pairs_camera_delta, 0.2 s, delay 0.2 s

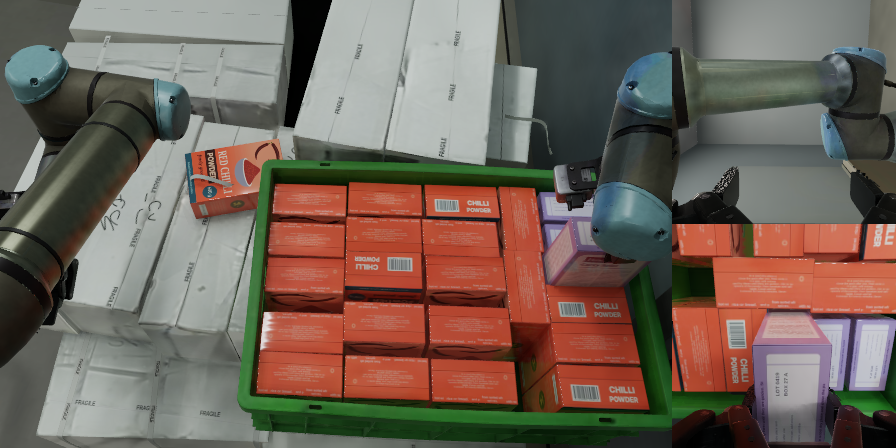R 382 19 858, 21 48 85, 4 -87 49, 54. L -378 110 763, -1 87 -49, 0 49 87, 88. Camera 1061, 0 -49 -87

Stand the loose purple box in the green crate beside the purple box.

R: position x=+0 y=+14 z=+24 rotation rx=-0.1 ry=+0.0 rz=+0.0 grip=-40
